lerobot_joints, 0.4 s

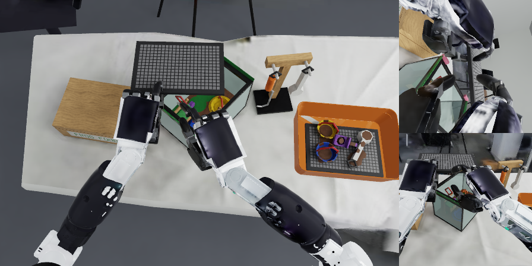R joints -39 -18 42 -107 63 34 11, 392 47 226, 71 66 -25, 37 -4 93, 32, tips 20 -1 148, 13 53 147, 0 30 93, -13 21 91, -33 33 92. L joints -28 18 -23 -109 -92 32 -24, 453 100 219, 89 -39 -22, 22 -5 98, 6, tips 17 20 145, 28 54 135, 28 31 78, 40 30 74, 52 31 72. Camera 143 -19 770, 37 5 -93, 12 -99 0
{"right_j1.pos": -39.1, "right_j2.pos": -18.0, "right_j3.pos": 41.8, "right_j4.pos": -107.5, "right_j5.pos": 62.8, "right_j6.pos": 34.3, "right_j7.pos": 11.4, "right_grip.pos": 33, "right_thumb_x.pos": 19.8, "right_thumb_y.pos": -1.0, "right_thumb_z.pos": 148.4, "right_index_x.pos": 12.8, "right_index_y.pos": 52.6, "right_index_z.pos": 146.7, "right_middle_x.pos": -0.2, "right_middle_y.pos": 29.8, "right_middle_z.pos": 92.7, "right_ring_x.pos": -13.2, "right_ring_y.pos": 20.6, "right_ring_z.pos": 91.1, "right_little_x.pos": -33.4, "right_little_y.pos": 32.7, "right_little_z.pos": 92.3, "left_j1.pos": -28.1, "left_j2.pos": 18.4, "left_j3.pos": -22.7, "left_j4.pos": -109.1, "left_j5.pos": -91.6, "left_j6.pos": 32.4, "left_j7.pos": -24.1, "left_grip.pos": 7, "left_thumb_x.pos": 17.5, "left_thumb_y.pos": 20.4, "left_thumb_z.pos": 145.1, "left_index_x.pos": 28.5, "left_index_y.pos": 53.7, "left_index_z.pos": 135.0, "left_middle_x.pos": 28.1, "left_middle_y.pos": 31.4, "left_middle_z.pos": 78.4, "left_ring_x.pos": 39.8, "left_ring_y.pos": 30.2, "left_ring_z.pos": 74.4, "left_little_x.pos": 51.6, "left_little_y.pos": 31.5, "left_little_z.pos": 72.3}

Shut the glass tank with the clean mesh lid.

{"right_j1.pos": -36.7, "right_j2.pos": -8.5, "right_j3.pos": 39.3, "right_j4.pos": -102.8, "right_j5.pos": 84.2, "right_j6.pos": 31.8, "right_j7.pos": 15.2, "right_grip.pos": 39, "right_thumb_x.pos": 19.9, "right_thumb_y.pos": -0.2, "right_thumb_z.pos": 148.3, "right_index_x.pos": 12.8, "right_index_y.pos": 52.5, "right_index_z.pos": 146.6, "right_middle_x.pos": -0.2, "right_middle_y.pos": 29.8, "right_middle_z.pos": 92.7, "right_ring_x.pos": -13.2, "right_ring_y.pos": 20.6, "right_ring_z.pos": 91.1, "right_little_x.pos": -33.4, "right_little_y.pos": 32.7, "right_little_z.pos": 92.3, "left_j1.pos": -28.1, "left_j2.pos": 18.4, "left_j3.pos": -22.7, "left_j4.pos": -109.1, "left_j5.pos": -91.6, "left_j6.pos": 32.4, "left_j7.pos": -24.1, "left_grip.pos": 0, "left_thumb_x.pos": 17.5, "left_thumb_y.pos": 20.1, "left_thumb_z.pos": 145.2, "left_index_x.pos": 28.5, "left_index_y.pos": 53.8, "left_index_z.pos": 135.1, "left_middle_x.pos": 28.1, "left_middle_y.pos": 31.4, "left_middle_z.pos": 78.4, "left_ring_x.pos": 39.8, "left_ring_y.pos": 30.2, "left_ring_z.pos": 74.4, "left_little_x.pos": 51.6, "left_little_y.pos": 31.5, "left_little_z.pos": 72.3}
